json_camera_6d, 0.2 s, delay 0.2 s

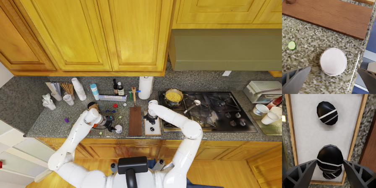R 95 250 1168, -1 50 87, -100 7 -6, 42. L -242 294 1110, 45 48 75, 35 69 -64, 77. Camera 1111, -1 -68 -74
{"right": {"position": [0.095, 0.250, 1.168], "rotation": [0.089, 0.864, -0.496, -0.996, 0.070, -0.056], "gripper": 0.042}, "left": {"position": [-0.242, 0.294, 1.110], "rotation": [0.822, -0.552, -0.144, 0.348, 0.685, -0.640], "gripper": 0.077}}

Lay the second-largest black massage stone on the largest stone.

{"right": {"position": [0.080, 0.207, 1.227], "rotation": [-0.163, 0.856, -0.491, -0.986, -0.119, 0.120], "gripper": 0.000}, "left": {"position": [-0.242, 0.294, 1.110], "rotation": [0.822, -0.551, -0.144, 0.348, 0.686, -0.639], "gripper": 0.078}}
